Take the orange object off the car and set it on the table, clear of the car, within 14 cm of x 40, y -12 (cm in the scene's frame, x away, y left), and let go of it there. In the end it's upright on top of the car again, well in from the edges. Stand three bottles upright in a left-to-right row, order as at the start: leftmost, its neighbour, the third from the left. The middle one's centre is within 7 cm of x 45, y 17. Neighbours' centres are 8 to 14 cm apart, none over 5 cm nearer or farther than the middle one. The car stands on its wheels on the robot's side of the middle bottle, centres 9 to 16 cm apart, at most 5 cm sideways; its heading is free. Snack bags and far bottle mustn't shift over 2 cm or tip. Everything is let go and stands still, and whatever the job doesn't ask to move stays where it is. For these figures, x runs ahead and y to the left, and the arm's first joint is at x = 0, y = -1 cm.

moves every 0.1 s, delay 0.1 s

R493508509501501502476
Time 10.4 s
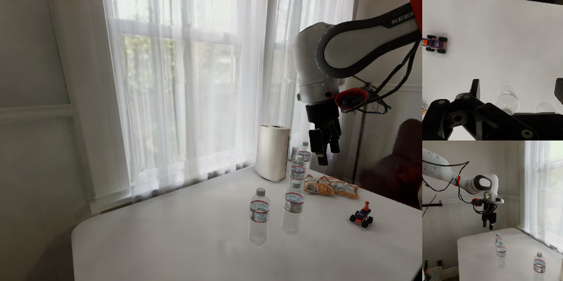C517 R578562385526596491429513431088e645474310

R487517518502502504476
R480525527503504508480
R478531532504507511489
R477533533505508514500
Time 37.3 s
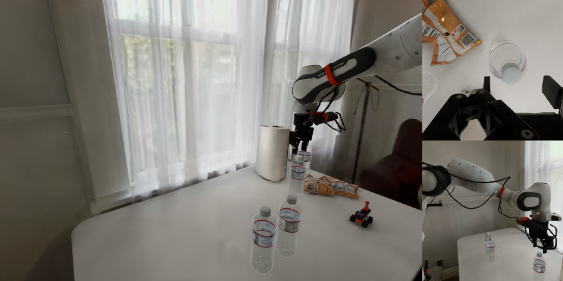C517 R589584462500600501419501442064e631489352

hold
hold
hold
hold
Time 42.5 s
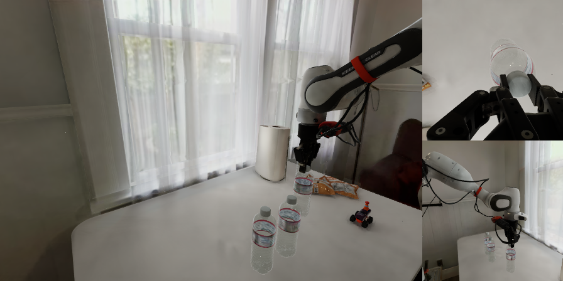C517 R578587420500600496420497440027e638477327

R492495456504502499490
R493494463504502499490
R494496466505502499490
R496498472505502500490
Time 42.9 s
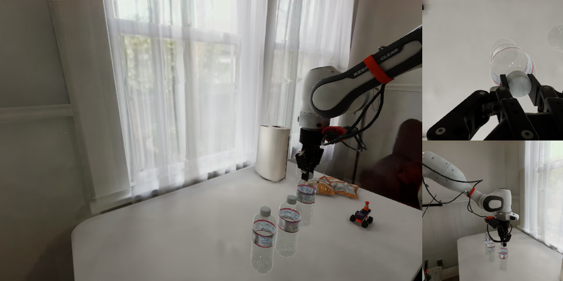C517 R576588409500600496420498440027e640476322

R497500475505502500490
R497499479504502500490
R497498482504502500490
R497495489504502500490
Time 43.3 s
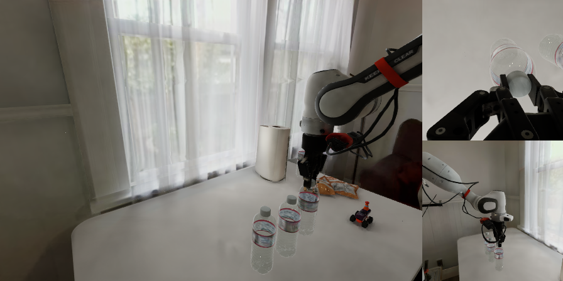C517 R575591401501600497420499440027e641475317

R498496494504502500490
R498497497504501500490
R498499499504501500490
R498500499503501500490
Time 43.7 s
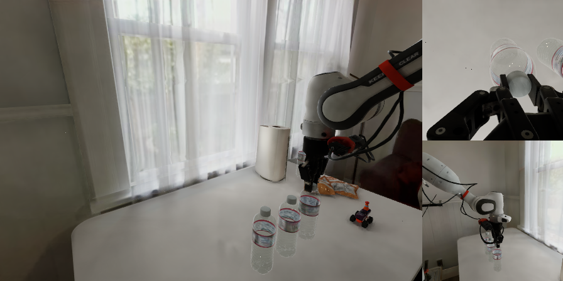C517 R575592399500600497420499440027e642475316

R497501500503501500490
R497501501503501500490
R497500501503502500490
R497500500503502500490
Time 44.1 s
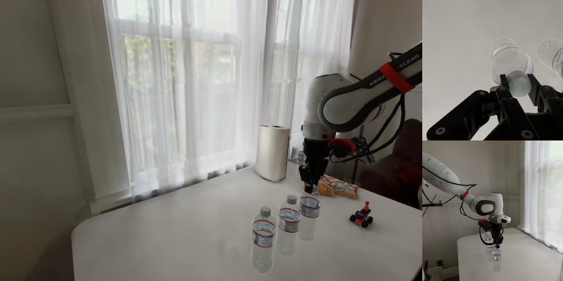C517 R575593399500600498420499440027e642475316

R497500500503502500490
R497500500503501500490
R497500500503501500490
R497500500503501500490
R497500500503501500490
R497500500503501500490
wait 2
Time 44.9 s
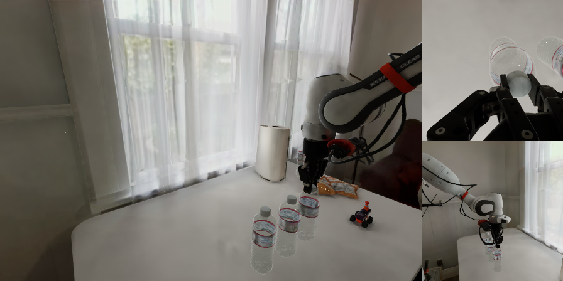C517 R574593399500600499420499440027e642474316

hold
hold
hold
hold
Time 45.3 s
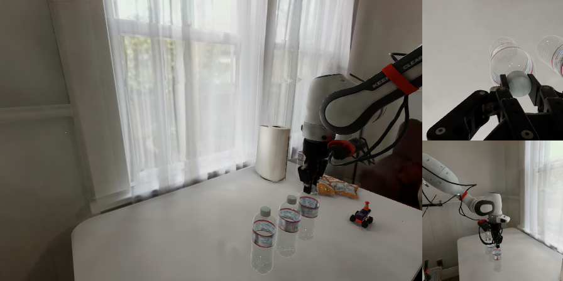C517 R574593399500600501419500441027e642474316

hold
R501500501500500499527
R501500501500500500527
R501500500500500500527
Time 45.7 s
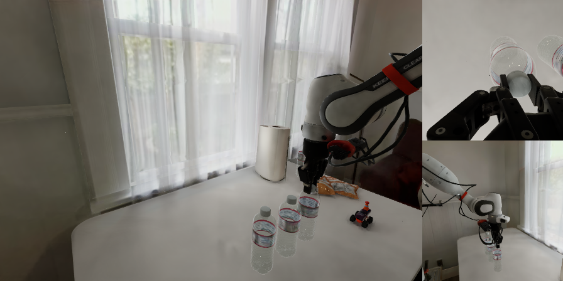C517 R574593399500600501419501441035e642474316

R502500499499500499518
R502501498499500499510
R502501498
R502501498
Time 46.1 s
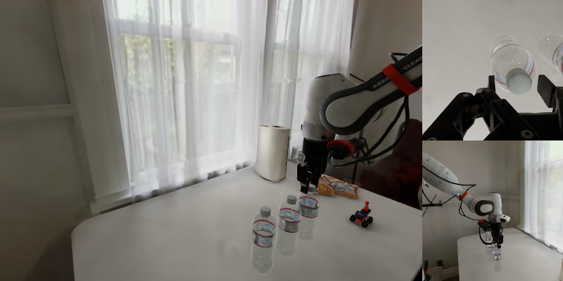C517 R573593400500600502419501441054e642474315

R502501498
R502501498
R502501498
R502500498
R502500498
R502500499
R502486499
R503472499
R510462502499501499500
R517455505499502500500
R530466510499508500500
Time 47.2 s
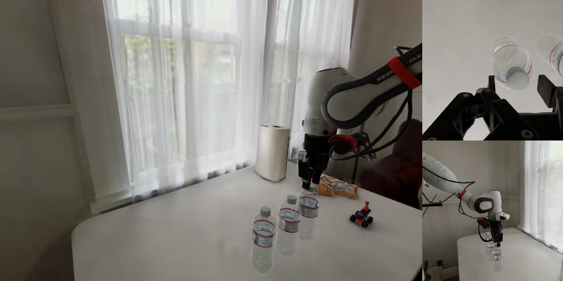C517 R575586399500600502419501441054e644474313

R541478513499514500500
R544494514498520500484
R542505512498523500484
R538512508498525500488
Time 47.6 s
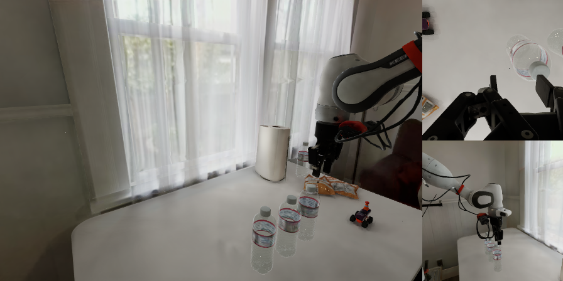C517 R585581403500600502411501454046e648474309

R535514507499525500500
R532514508500526500500
R531515509501526500500
R531515510501526501500
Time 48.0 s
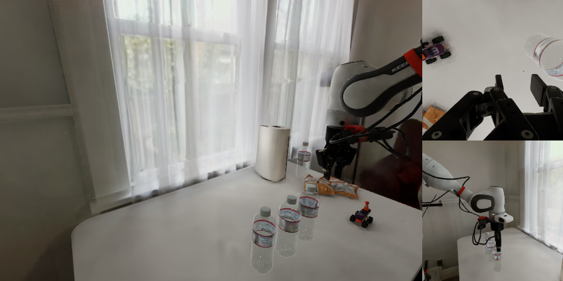C517 R596586406501600500402501482038e648474309

R531515510501526501500
R532516511501526501500
R532516511500526500500
R532517512500526500500
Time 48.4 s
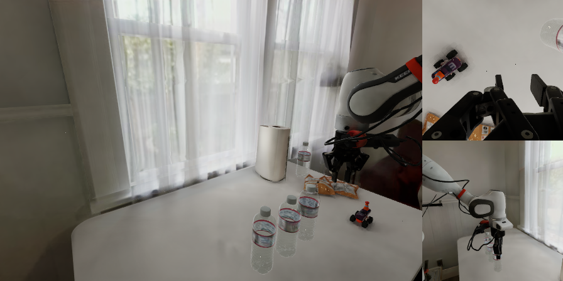C517 R604590408501600500400501505038e649474309

R531517513500526500500
R530519513500527500500
R530520514500527500500
R531520514500526500500
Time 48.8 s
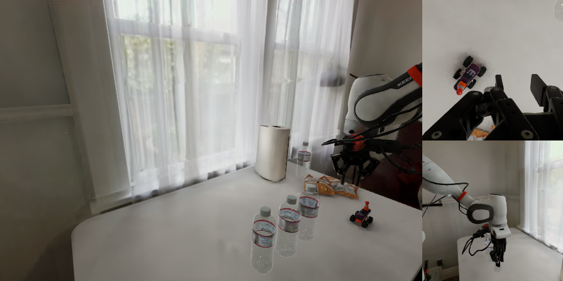C517 R613594410501600500405501532038e649474310

R531520514500526500500
R531521514500526500500
R531521514500527500500
R532522514500527500500
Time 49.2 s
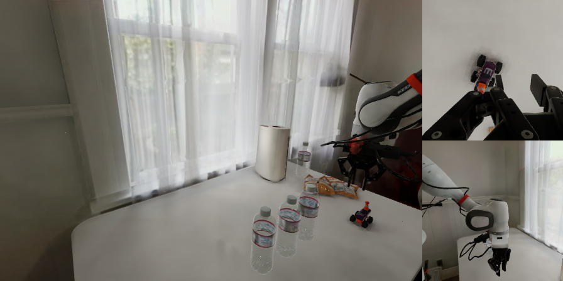C517 R622599413501600500417501556038e649474314

R533522514500527500500
R533523514500522500500
R531522513500517500500
R527520512500513500500
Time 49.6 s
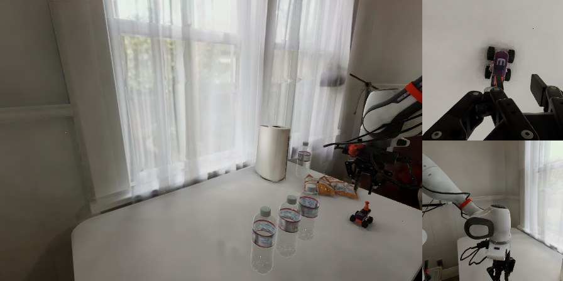C517 R632605417501600500436500576038e648474318

R522518511500510500500
R518514509500508500500
R514513508500505500500
R511512507500503500500
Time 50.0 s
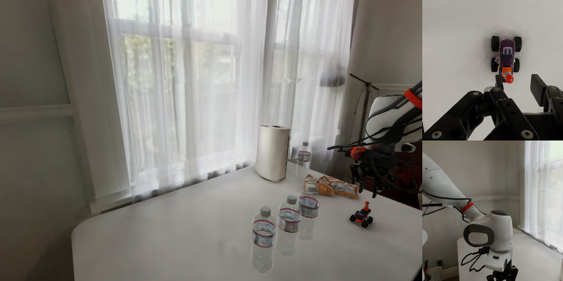C517 R637609418501600500442500582038e648475322

R509512507
R509512506
R509513506
R510512506
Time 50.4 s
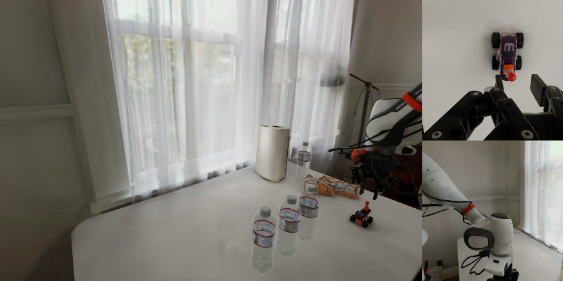C517 R638611419501600500443500582038e648475324

R508510505
R507507505
R506505505
R506504505
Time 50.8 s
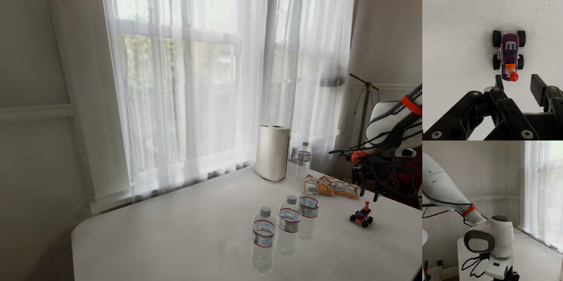C517 R639613419501600500444501583038e648476326

R505504505
R505504505
R505503504
R504502504
R503502504
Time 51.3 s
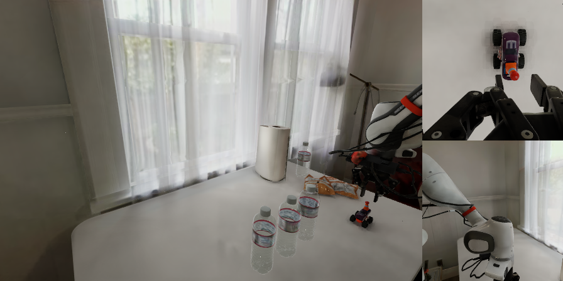C517 R640614419501600500444500583038e648476326

R503502504
R503502504
R503502504
R503502504
R503501504
R502501504
R501500503
R499500503
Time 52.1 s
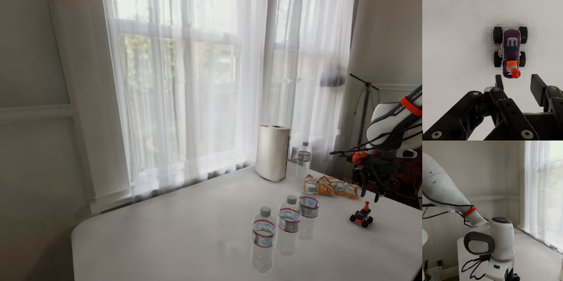C517 R641614420501600500444501583038e648476327

R499500502
R499499502
R499499502
R499499502
R499499502
R499499502
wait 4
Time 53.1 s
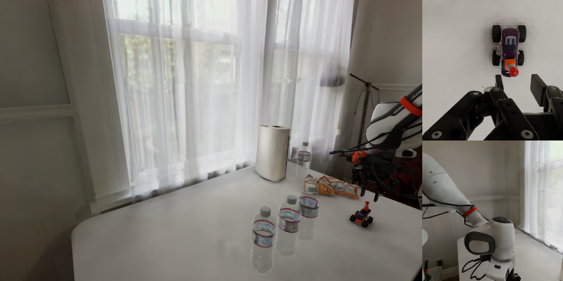C517 R641614420501600500443500582038e648476327

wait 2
R499508499
R499515499
R499522499
R499526500
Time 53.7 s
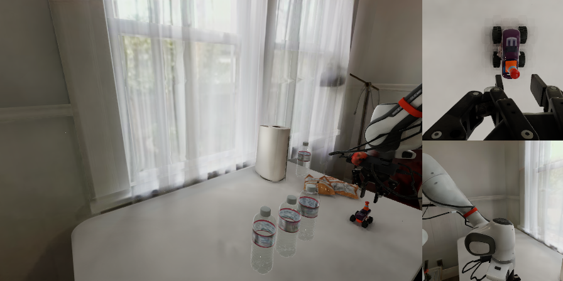C517 R641617420501600499443501582038e648477330

R499520500
R499513500
R499505500
hold
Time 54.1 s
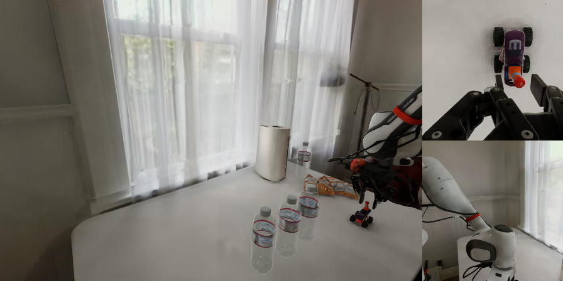C517 R641622420501600499444502583038e647478334

R499499501501500501462
R499499501501500501462
R499499501501500500466
R499499500501500500475
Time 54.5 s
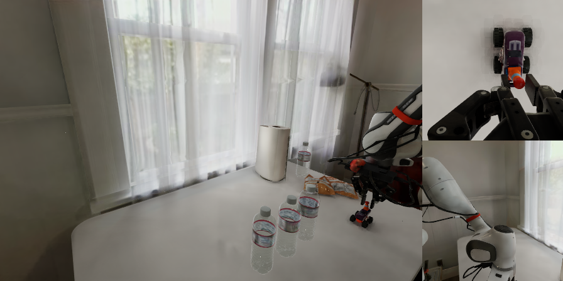C517 R641622420500600499444501583016e647478334

R499499500501500500484
R499499500501500500488
R499499500501500500488
R499499500501500500488
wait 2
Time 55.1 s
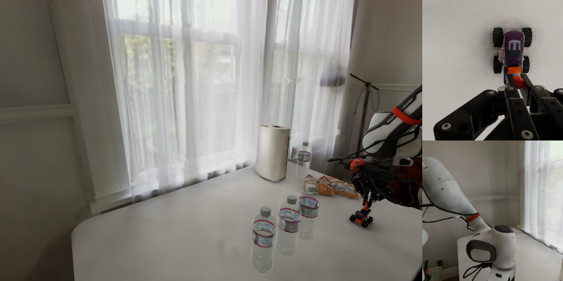C517 R641622420500600499444501583012e647478334

hold
hold
R500492498
R500485498
R500477498
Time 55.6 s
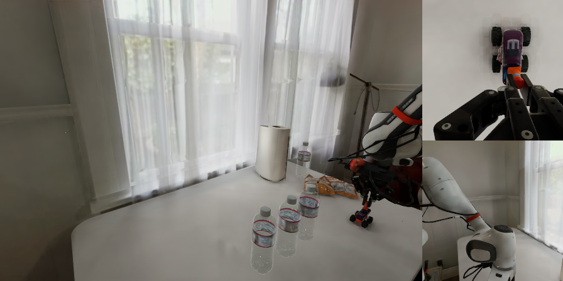C517 R641622421500600500444500583012e647478333

R500471497
R500475495
R501482495
R501489495
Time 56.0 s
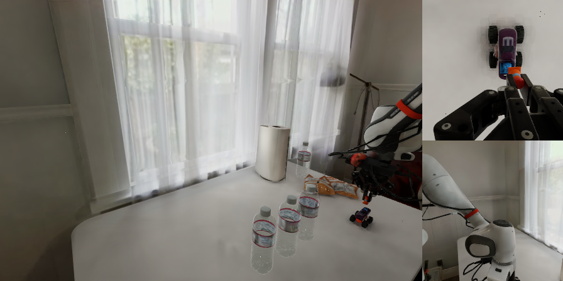C517 R640615421499600501444499583012e648477329

R502495494
R502497494
R502497494
R502497494
R502497494
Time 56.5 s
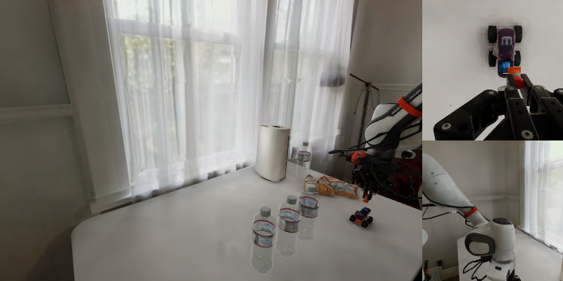C517 R640615421499600501444499583012e648476328

R502497496
R501496498
R501497499
R501498500
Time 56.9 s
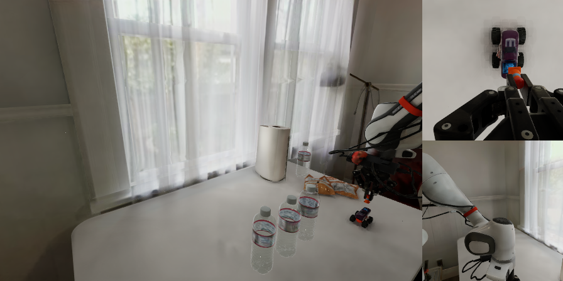C517 R640614420500600500443500582012e648476328

hold
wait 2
R494504488
R486509476
R486508476
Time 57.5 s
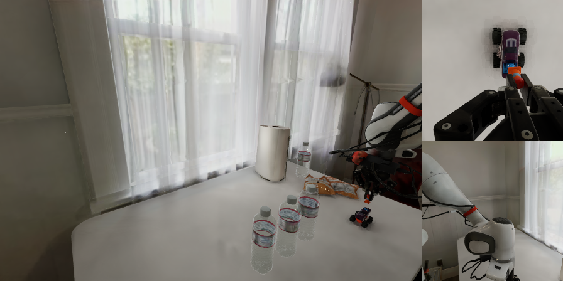C517 R640615419500600499443501582012e648476327

R481511471
R479512469
R476514464
R480512469503501500490
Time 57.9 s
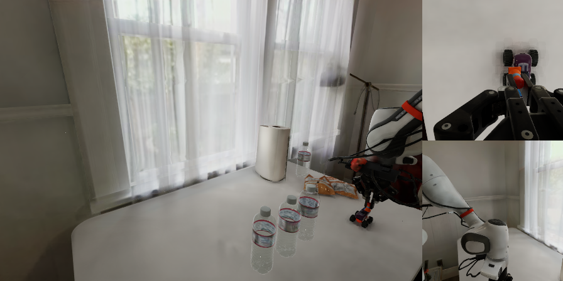C517 R635618411501600497443503582012e648476325

R479513468503501500490
R479515468503501500490
R479516468503501501490
R482514472503501501490
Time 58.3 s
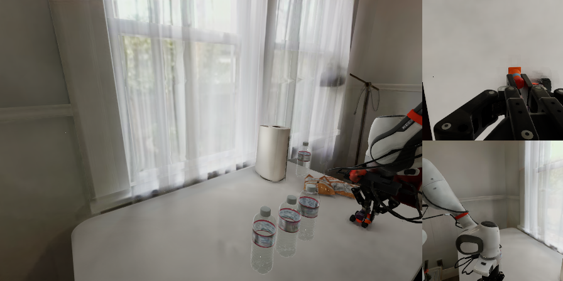C517 R628624399501600497443503582012e647475322

R485514477503501501490
R488513483503501501490
R489513487503501501490
R490512490
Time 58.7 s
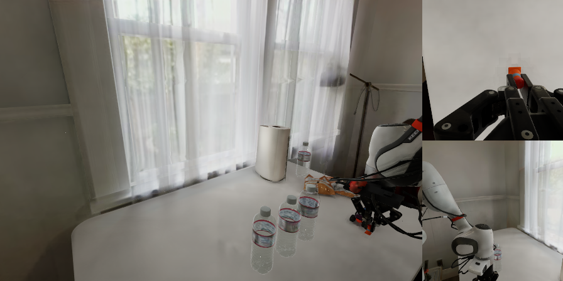C517 R625627393501600498443503582012e646475321

R492511493
R493512496
R495513499
R496514500
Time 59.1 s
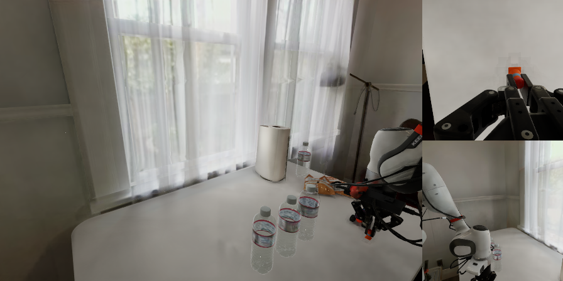C517 R624629391501600499443502582012e645475322

R496516501
R496515501
R496512502
R496509502
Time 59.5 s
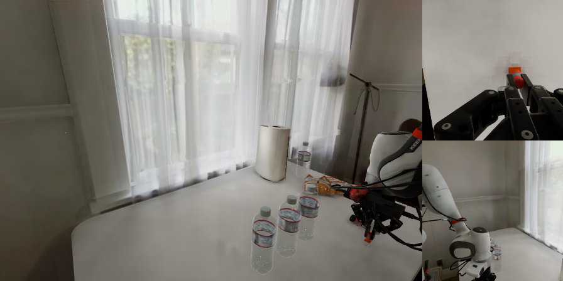C517 R624632390501600499443502582012e645476324

R496507503
R496505503
R496505503
R496505503
R496505503
R496505503
R496505503
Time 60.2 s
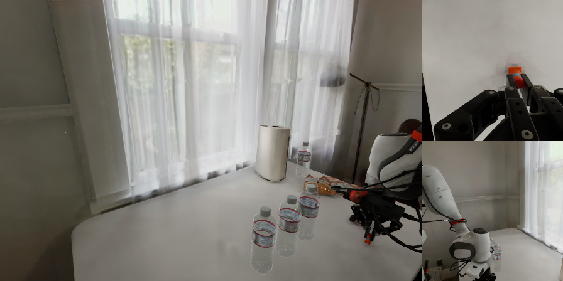C517 R624633390501600499443502582012e644476325

R496505502
R498504501
R499502501
hold
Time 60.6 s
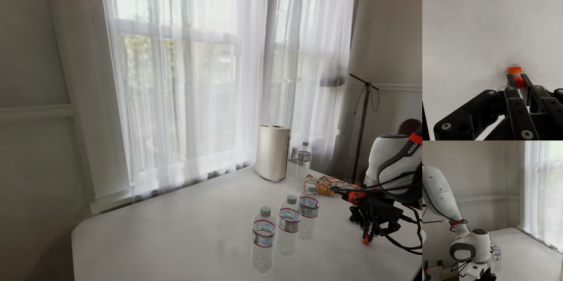C517 R623634391500600500444501583012e644476327

hold
hold
hold
R500499501500500500524
R500499501500500500524
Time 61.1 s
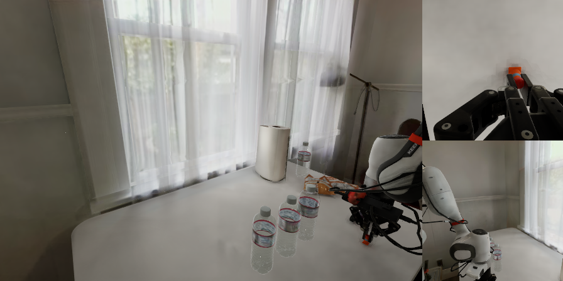C517 R623634391500600500444500583012e643476327

R500499501500500500524
R500499501500500500514
R500499501500500500506
hold
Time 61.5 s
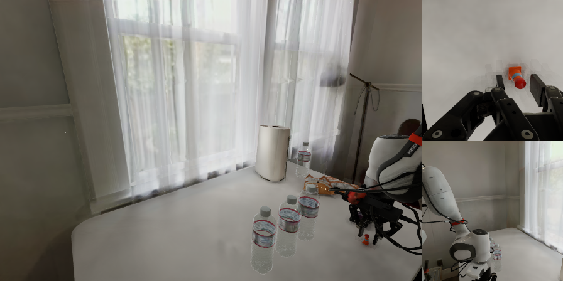C517 R623634391500600500444500583036e643476327

hold
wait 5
R501487501500500500540
R502474503500500500540
R511464516500500500540
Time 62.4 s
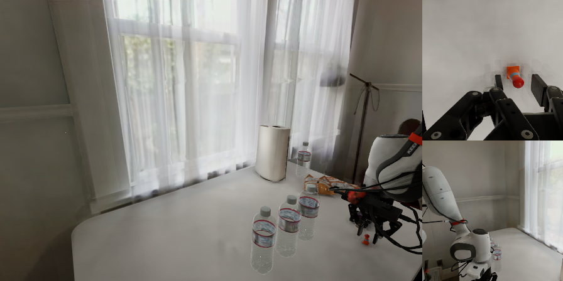C517 R622633392500600500444500583048e644476325

R519458528500500500532
R527465536500500500523
R531475539499499500514
R532485538499498500506
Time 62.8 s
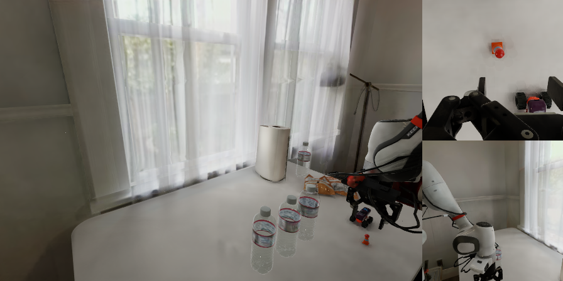C517 R626623400500600501445499584077e646475321

R524493528
R521499525498498500500
R518503523497498500500
R517504522497497500500
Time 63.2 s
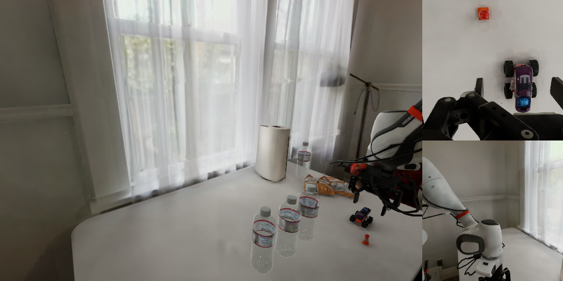C517 R634619410500600502446498584080e648475323

R515504521497497500500
R513504518497498500500
R511504514
R509506511
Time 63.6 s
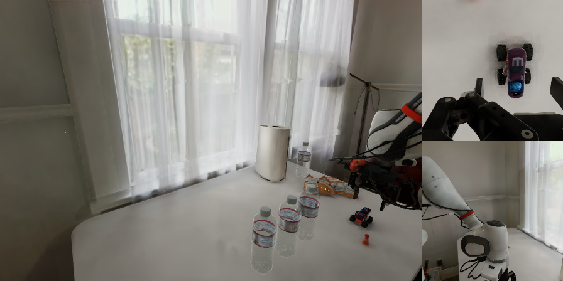C517 R637619415501600501445499584080e647476327

R508508508
R507510506
R507511506
R507511507
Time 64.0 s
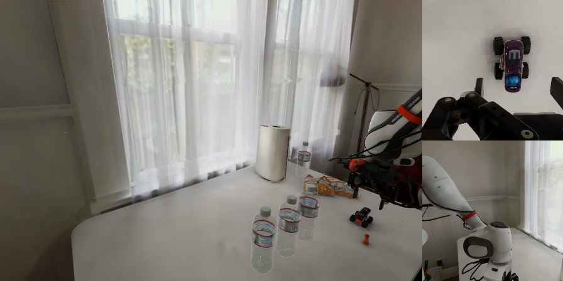C517 R638620418501600500445500584080e647477330

R506509506
R504507505
R503505503
R502504502
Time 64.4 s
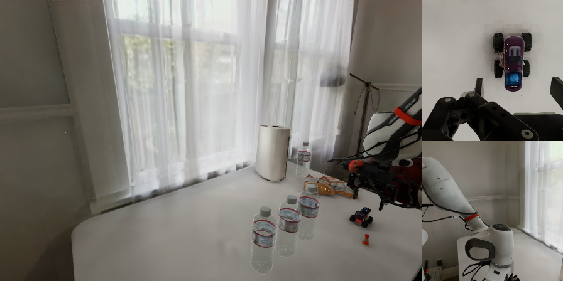C517 R639622419502600500445501583080e647478332

R502503502
R502503502
R502503502
R502503501
R502503501
R502503501
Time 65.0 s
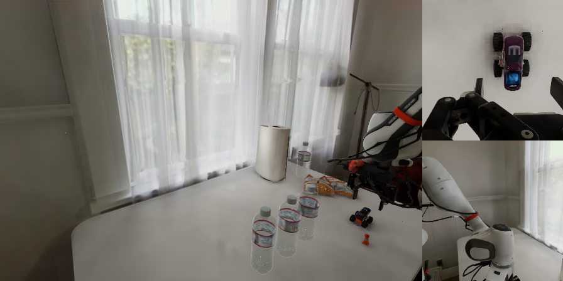C517 R639622419501600500444501583080e647478333

R501503501
R501503501
R501502501
hold
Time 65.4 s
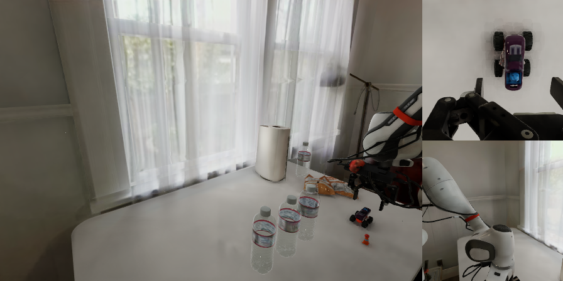C517 R640622419501600499444501583080e647478333

hold
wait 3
R498509500
R498518500
R498529500
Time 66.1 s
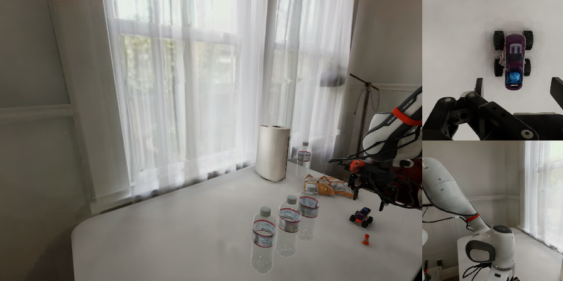C517 R640623419500600499444501583080e647478335

R498537500
R498538499
R498535500
R497523500
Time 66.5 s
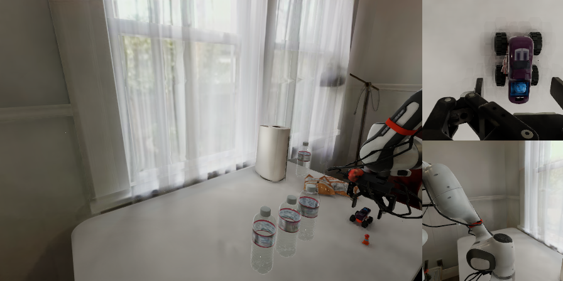C517 R641634419500600499444501583080e645481342

R496512502
R496504502501499500460
R495499502501499500460
R495498501501499500460
